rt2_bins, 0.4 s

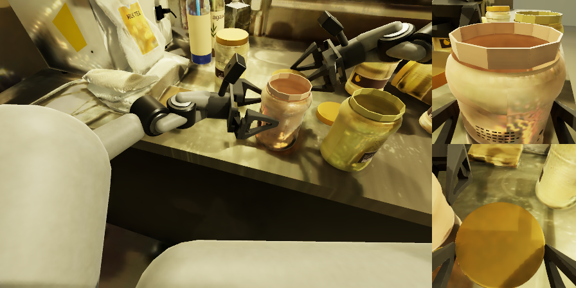R 551 -138 103, 7 85 -53, 100 -7 1, 87. L 440 -51 86, 1 -100 -9, -100 -1 0, 88. Base. Camera 63 59 377, 68 1 -73, 1 -100 0

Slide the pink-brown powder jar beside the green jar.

0 128 128 90 127 130 125 63 127 127 127 128 128 128 61 128 128 128
